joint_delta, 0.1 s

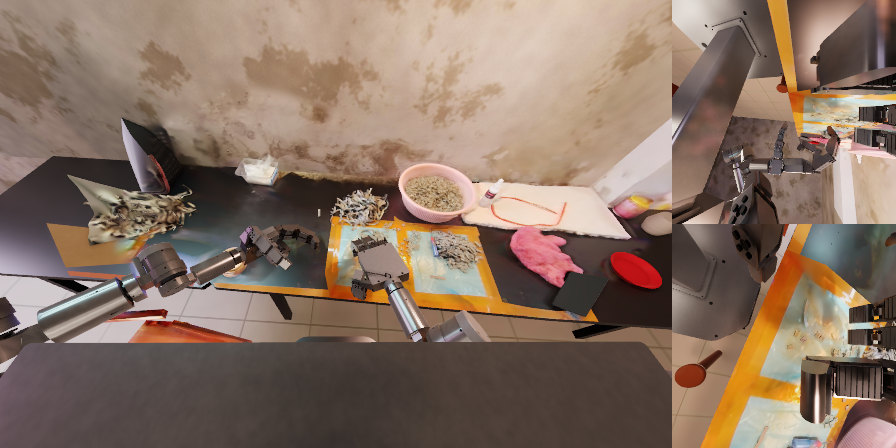R joints -120 104 -150 117 101 40 36, 354 -87 80, -1 12 -99, -97 25 4, 111, tips -60 -35 151, -98 -163 147, -72 -181 144, -6 -90 64. L joints -118 -50 -30 94 -21 -6 80, 384 111 132, -60 -79 -5, 61 -42 -67, 128, tips -61 47 147, -94 191 126, -73 218 120, -11 105 33. Torso joints 18. Base. Camera 60 0 704, 61 0 -79, 0 -100 0

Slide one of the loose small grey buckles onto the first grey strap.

R474515564458294374661496t500499500i501502500m501502500r500500500 L530431468488531468518499t499500500m500500500r500500500 B500500500
